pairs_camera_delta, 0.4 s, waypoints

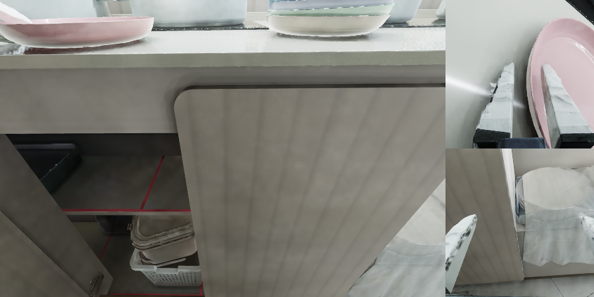R 387 208 200, 4 -50 86, 99 12 2, 99. L -291 -168 280, 7 -19 98, 83 -54 -16, 24. Camera 461, -1 -82 -57

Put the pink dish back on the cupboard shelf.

L: position x=+2 y=+0 z=-43 rotation rx=+1.3 ry=+0.3 rz=-0.4 grip=+13
